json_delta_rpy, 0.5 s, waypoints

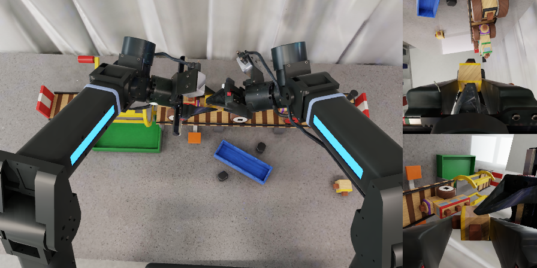R 432 -27 243, 14 82 -56, -8 57 82, 42. L 431 -19 255, -2 -91 -41, 99 -8 14, 31. Camera 150 3 845, 33 1 -94, -1 -100 -1

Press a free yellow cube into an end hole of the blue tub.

{"right": {"position": {"x": 0.7, "y": -1.1, "z": -0.9}, "rotation": {"roll": -0.2, "pitch": 0.2, "yaw": -0.3}, "grip": 0.00}, "left": {"position": {"x": 1.4, "y": 1.3, "z": -4.5}, "rotation": {"roll": 1.0, "pitch": 0.4, "yaw": 0.1}, "grip": 0.00}}
